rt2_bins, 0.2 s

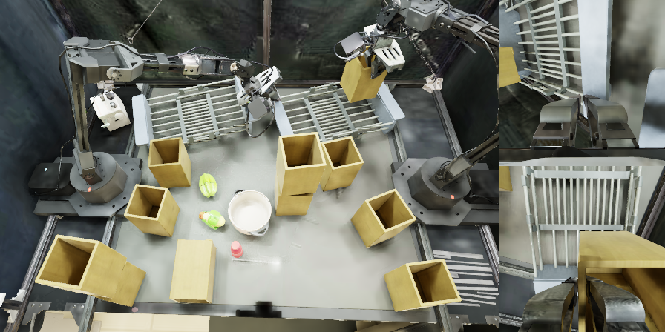R 288 -303 189, 1 1 -100, 96 28 1, 6. L 275 -36 98, 17 -62 -77, -16 75 -64, 1. Camera -380 9 831, 49 4 -87, 4 -100 -3

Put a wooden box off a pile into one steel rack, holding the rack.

0 128 128 125 128 128 128 255 128 128 129 128 128 128 242
